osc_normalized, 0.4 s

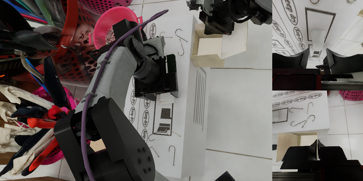R 366 -105 -28, 59 62 -51, 67 -73 -12, 2. L 293 106 20, 0 1 -100, -60 -80 -1, 65. Camera 0 5 697, 46 20 -86, -55 -70 -46

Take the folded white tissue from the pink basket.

[0.000, 0.000, 0.000, 0.000, 0.000, 0.000, 0.99, 0.004, -0.005, -0.026, -0.010, -0.025, -0.007, -0.08]
